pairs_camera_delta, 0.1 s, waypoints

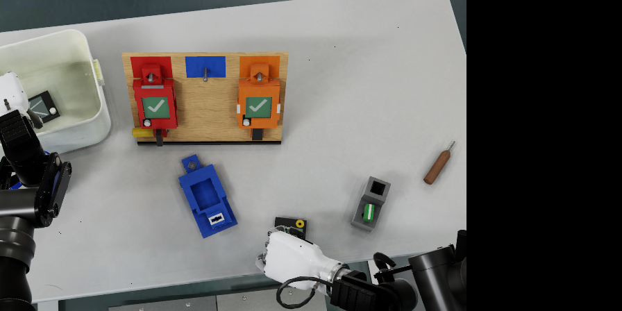R 97 188 1096, 0 34 94, -99 -12 4, 75, tips -69 104 178, -72 195 188, -67 123 143, -86 121 132, -107 126 124. L -389 -102 1156, 15 -4 99, -53 -84 5, 67, tips 29 98 190, 30 196 197, 40 128 150, 61 130 141, 81 136 135. Camera 1117, 0 -35 -94

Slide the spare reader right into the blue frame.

R: position x=+0 y=+9 z=+12 rotation rx=-1.0 ry=+0.0 rz=+0.0 grip=-1 thumb thumb_x=+0 thumb_y=+1 thumb_z=+0 index index_x=+0 index_y=-1 index_z=+0 | L: position x=-2 y=-11 z=-31 rotation rx=+0.0 ry=+0.0 rz=-0.2 grip=+6 thumb thumb_x=+0 thumb_y=+0 thumb_z=+0 index index_x=+0 index_y=+0 index_z=+0 ring ring_x=+0 ring_y=+0 ring_z=+0
